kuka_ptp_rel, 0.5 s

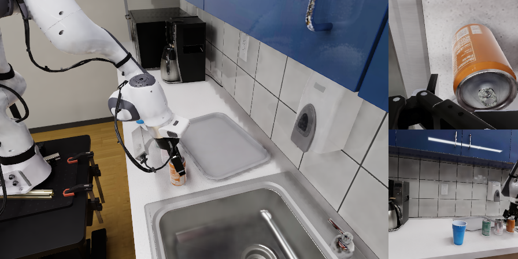R joints -21 16 0 -135 20 164 -41, 532 -209 78, 26 -1 -97, 2 100 0, 87. Camera 392 -842 676, 24 79 -57, 95 -30 -1

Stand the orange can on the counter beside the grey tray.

PTP_REL {A1 -0.72, A2 -11.81, A3 -0.84, A4 -0.29, A5 -6.29, A6 -11.35, A7 5.17}
